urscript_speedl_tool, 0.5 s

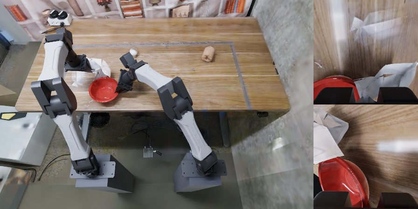R -222 812 501, -63 77 12, 77 64 -8, 10. L -347 731 581, -3 98 21, 1 -21 98, 7. Camera 858, -1 89 46, 100 1 0

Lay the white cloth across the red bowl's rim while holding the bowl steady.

speedl(in_tool([0.000, 0.001, 0.001, -0.02, 0.01, -0.01]), a=5) # right
rq_move(255) # right
speedl(in_tool([-0.001, 0.000, 0.000, 0.00, 0.00, 0.00]), a=5) # left
rq_move(255) # left
